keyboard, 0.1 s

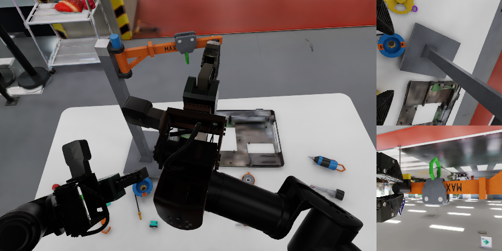R 39 360 435, 23 0 97, 1 -100 -1, 18. L -195 685 305, 22 76 61, 93 -36 12, 85. Camera 845, -4 82 56, 100 5 0

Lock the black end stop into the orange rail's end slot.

R> x18 L> a2 f12 k1 e1 j3
